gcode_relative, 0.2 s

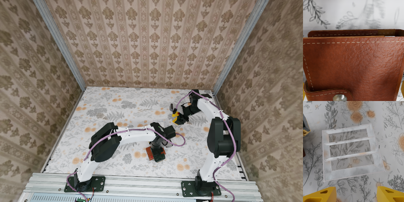R 351 -176 128, 2 66 -75, 100 -3 0, 39. L 185 -64 20, 0 0 -100, -93 -38 0, 93. Camera -116 -40 837, 65 1 -76, 3 -100 1

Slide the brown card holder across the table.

T1 G91 G1 X0.0 Y0.0 Z0.0 A0.0 B0.0 C0.0 S40.3
T2 G91 G1 X0.0 Y0.2 Z-0.4
